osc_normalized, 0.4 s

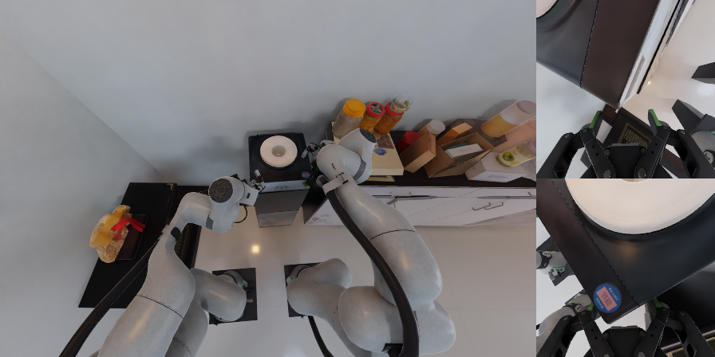R 440 -229 901, 4 39 -92, 82 -54 -19, 86. L 405 79 885, 40 -8 -91, -85 -40 -34, 86. Camera 61 -13 1662, 46 -3 -89, -7 -100 0

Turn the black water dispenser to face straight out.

[-0.073, -0.016, -0.007, -0.005, 0.001, -0.055, -0.99, -0.003, 0.002, 0.003, 0.002, 0.003, 0.001, -1.00]
